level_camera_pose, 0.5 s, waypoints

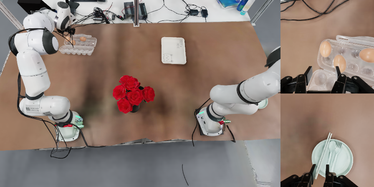R 930 987 499, -12 99 -2, 98 12 12, 26. L -636 1040 1018, -34 93 13, 93 32 15, 55. Camera 1160, 1 91 40, 100 -1 0
R732747375488599498598512512026 L341760504466593513593532515055

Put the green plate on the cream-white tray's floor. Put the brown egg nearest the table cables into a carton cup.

R744753364487599498598513514026 L338766511460590516591538516055
